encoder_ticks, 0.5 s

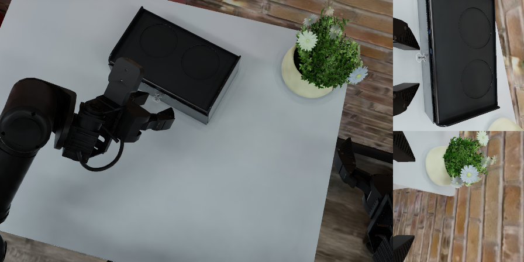R joints 4 -13 -9 -147 -33 81 -11, 478 -218 130, 81 15 -57, 17 -98 -2, 108. L joints -10 37 2 -122 98 85 55, 438 215 60, 51 -18 -84, -28 -96 3, 54. Camera 157 37 1010, 26 8 -96, 30 -95 0
2092,1902,1951,377,1668,2972,1920,108,1933,2466,2074,664,3167,3013,2676,54

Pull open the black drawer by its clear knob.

2092,1902,1951,377,1668,2972,1920,108,1763,2556,1836,837,3389,2899,2881,28
